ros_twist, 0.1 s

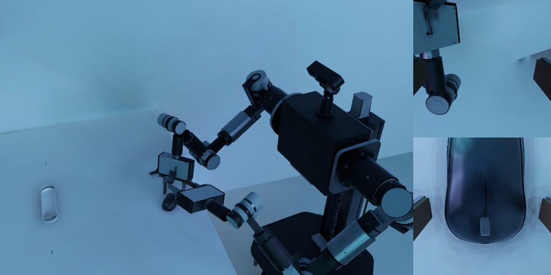R 619 -203 33, 19 16 -97, 66 -76 0, 74. L 652 -41 218, 23 -96 -16, 95 19 25, 74. Base. Camera 1088 1098 1255, -35 -75 -56, -90 43 0

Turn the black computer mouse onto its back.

right_twist: {linear: {x: 0.002, y: 0.001, z: -0.034}, angular: {x: 0.00, y: 0.00, z: 0.00}}
right_gripper: {position: 0.074}
left_twist: {linear: {x: 0.000, y: 0.000, z: 0.000}, angular: {x: 0.00, y: 0.00, z: 0.00}}
left_gripper: {position: 0.074}
cmd_vel: {linear: {x: 0.000, y: 0.000}, angular: {z: 0.00}}
